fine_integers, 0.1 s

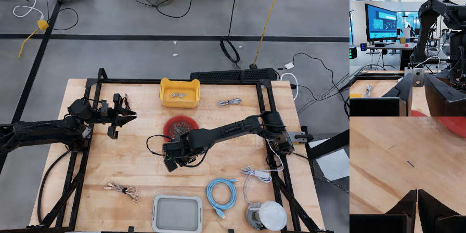R -83 -18 78, -4 17 -98, 54 -83 -16, 1. L 57 177 236, -1 -99 13, -100 1 1, 8. Camera -311 7 1015, 43 1 -91, 2 -100 0
-8262,-1828,7791,-28452,-8407,-186,83,5693,17670,23575,11149,-11109,12556,837

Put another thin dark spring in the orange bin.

-6383,-381,11026,-26448,-9968,-922,0,5698,17662,23584,11158,-11112,12549,0
